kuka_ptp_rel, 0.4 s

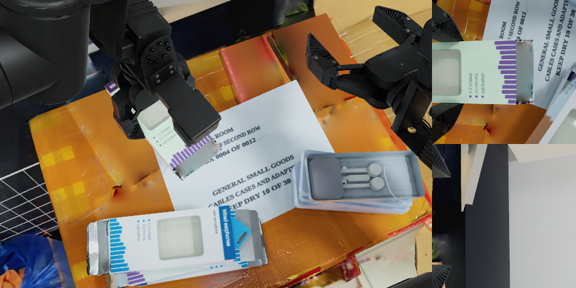R joints 3 -12 -14 -157 -30 74 -6, 483 -226 210, 95 15 -26, 16 -99 0, 108. L joints -117 28 -120 -99 14 -4 -69, 444 65 114, 1 0 -100, -39 92 0, 80. Camera 164 54 698, 34 -10 -94, -28 -96 0

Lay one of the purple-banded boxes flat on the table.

L: PTP_REL {A1 7.06, A2 -5.04, A3 0.72, A4 15.98, A5 -9.21, A6 -22.54, A7 2.85}
L: GRIP(39.4)
